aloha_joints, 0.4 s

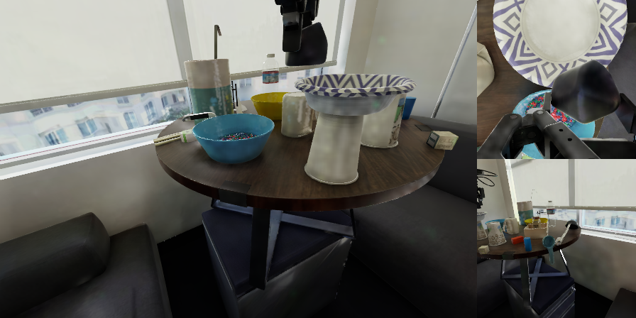R joints 46 -17 -12 -118 -4 102 7, 404 247 202, 0 1 -100, -48 88 2, 68. Camera 193 490 196, 75 -47 -47, -56 -82 -7
[0.799, -0.299, -0.211, -2.051, -0.071, 1.778, 0.127, 0.77]

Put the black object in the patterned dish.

[0.751, -0.498, -0.191, -2.232, -0.115, 1.753, 0.307, 0.32]
